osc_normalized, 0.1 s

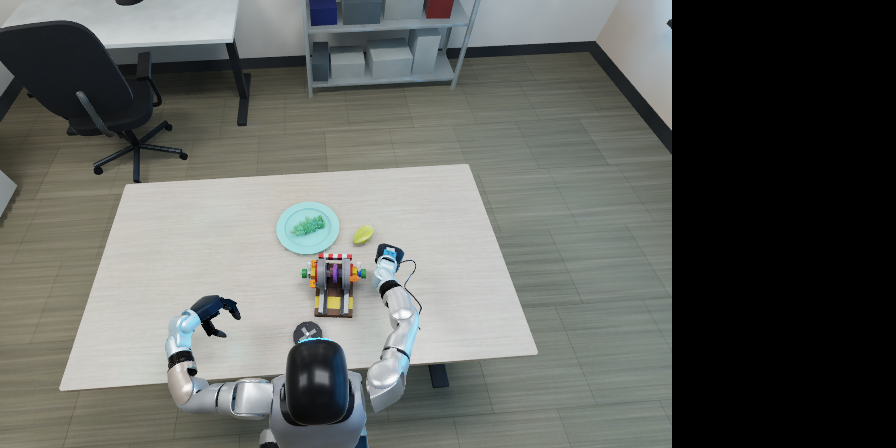R 408 -206 95, -3 54 -84, 97 -18 -15, 52, tips -57 51 113, -55 112 120, -62 49 36. L 240 264 142, -35 -47 -81, 82 -57 -3, 48, tips 4 53 125, 5 112 132, 42 42 54. Camera -154 -32 1215, 56 -3 -83, -7 -100 -1

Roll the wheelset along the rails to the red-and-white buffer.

[-0.031, -0.040, 0.026, 0.032, 0.002, 0.084, -0.16, 0.000, 0.000, 0.000, 0.000, 0.000, 0.000, 0.000, 0.000, 0.000, 0.000, 0.000, 0.000, 0.000, 0.000, 0.000, 0.04, 0.000, 0.000, 0.000, 0.000, 0.000, 0.000, 0.000, 0.000, 0.000]
